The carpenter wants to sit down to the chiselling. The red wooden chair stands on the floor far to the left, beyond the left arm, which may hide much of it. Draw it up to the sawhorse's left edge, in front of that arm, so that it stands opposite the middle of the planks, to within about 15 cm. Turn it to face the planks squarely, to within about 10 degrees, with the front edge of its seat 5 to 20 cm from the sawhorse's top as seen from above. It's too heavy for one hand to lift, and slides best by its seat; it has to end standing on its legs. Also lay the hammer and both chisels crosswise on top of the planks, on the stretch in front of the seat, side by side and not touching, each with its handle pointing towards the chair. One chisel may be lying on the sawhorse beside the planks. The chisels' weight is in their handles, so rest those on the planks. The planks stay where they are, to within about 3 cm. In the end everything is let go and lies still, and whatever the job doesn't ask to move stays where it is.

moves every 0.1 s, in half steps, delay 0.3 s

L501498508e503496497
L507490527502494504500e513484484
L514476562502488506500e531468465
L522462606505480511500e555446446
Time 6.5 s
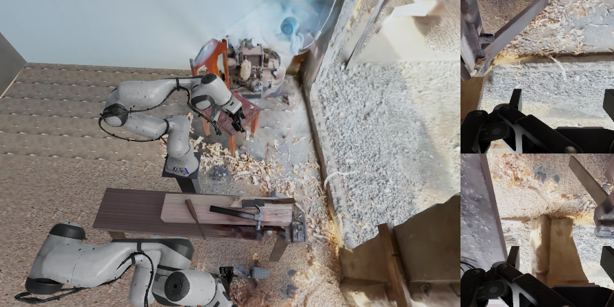C560 R507752247547588497505501600089e358708272 L520750438549587494508502600088e370708435

L528448649506474515500e584424431
L527440689507468521500e616408426
L523436723507464525500e648396434
L512438754505460531500e677394452
L494444779501458532500e702396478
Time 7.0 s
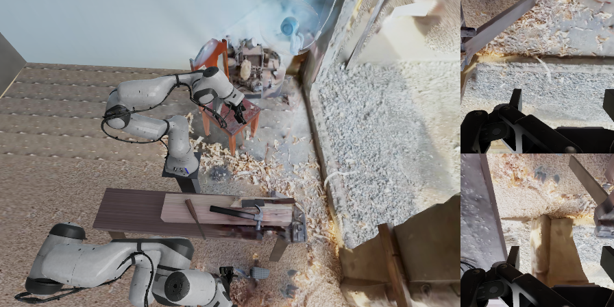C560 R507752247547588497505501600089e358708272 L522746452547588501497500600088e375703429

L497464704498472525500e661424500
L480472716494470527500e669434527
L453478734490468526500e672446556
L413480777488462527500e683456584
L431484713489472520500e640470577
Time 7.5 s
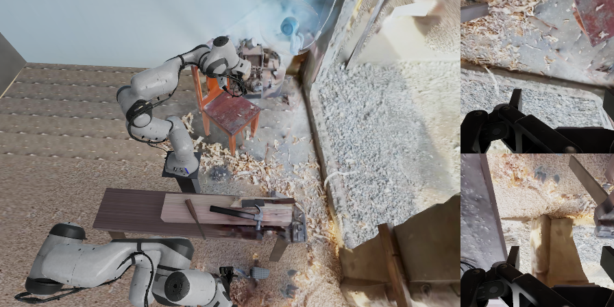C560 R507752247547588497505501600089e358708272 L520737496532593516471493596088e400688419

L409496718485472520500e633484606
L381510719482470519500e620498631
L335518739479466518500e607512656
L375514679483476512500e577514628
L359524668482478510500e558526638
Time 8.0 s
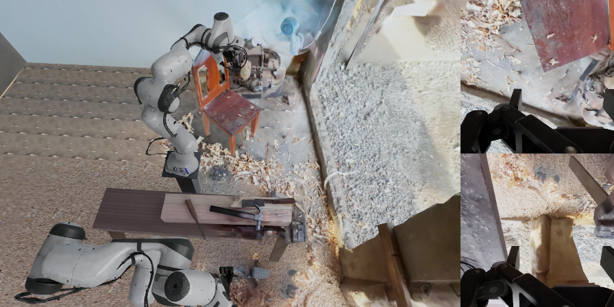C560 R507752247547588497505501600089e358708272 L503736539514597517451492587088e424682430

L346530652482478508500e540536642
L318536649479476507500e522546647
L306542636480476504500e503554647
L326542612481480502500e490554633
L370534582484486498500e486550609
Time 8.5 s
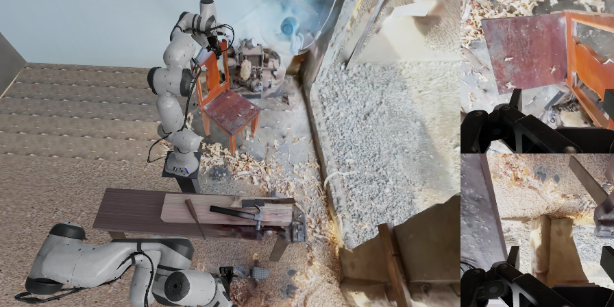C560 R507752247547588497505501600089e358708272 L470742573502599510435494576088e435685451

L425516552489494496500e488538577
L473500529494500496500e494524546
L503488512496502495500
L516484502496504495500
L514484498
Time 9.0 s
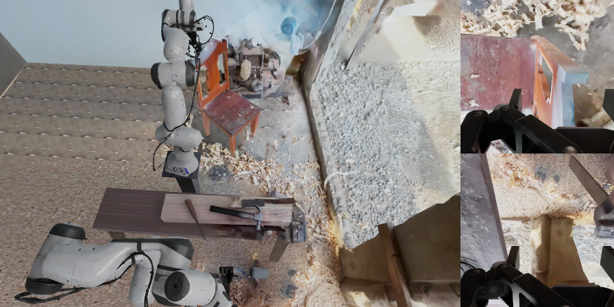C560 R507752247547588497505501600089e358708272 L438752591498600501426498567088e434692470

L510488498
L506490499
L506492499
L506492499
L506492499
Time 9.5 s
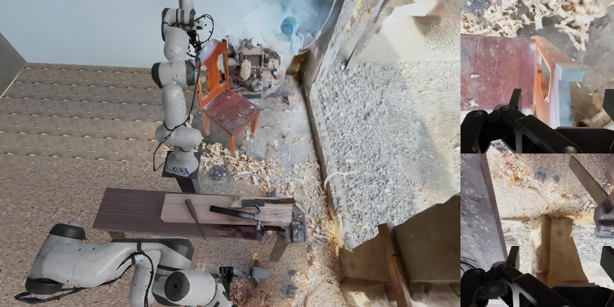C560 R507752247547588497505501600089e358708272 L439751592498600501426498567088e434693472

L506492498
L506494499
L504494498
L506496498
L504496498
